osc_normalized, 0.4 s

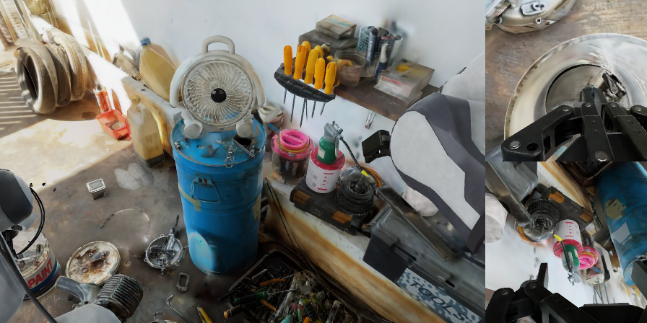R 351 -300 739, 49 3 -87, -2 100 2, 88. L 500 725 166, -24 22 -95, 75 66 -4, 7. Camera -110 5 1150, 74 -4 -67, -3 -100 2

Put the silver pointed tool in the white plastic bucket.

[0.000, 0.000, 0.000, 0.000, 0.000, 0.000, -1.00, 0.000, -0.001, -0.070, -0.006, 0.008, -0.001, 1.00]
